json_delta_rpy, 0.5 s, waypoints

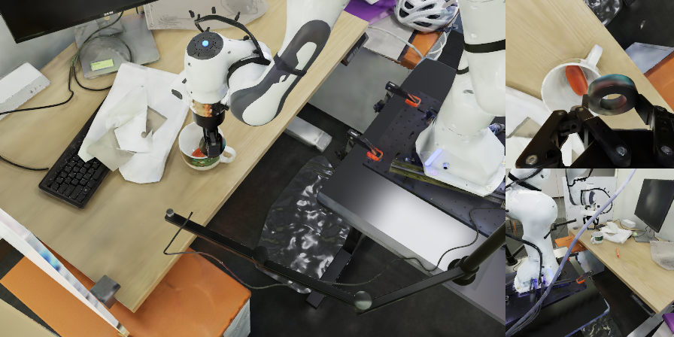R 475 348 150, 4 1 -100, -74 68 -2, 64. Camera -9 835 1183, 30 -41 -86, -81 -59 0

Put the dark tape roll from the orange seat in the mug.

{"arm": {"position": {"x": 42.2, "y": -13.8, "z": -4.0}, "rotation": {"roll": 1.0, "pitch": 0.9, "yaw": -1.8}, "grip": 0.28}}
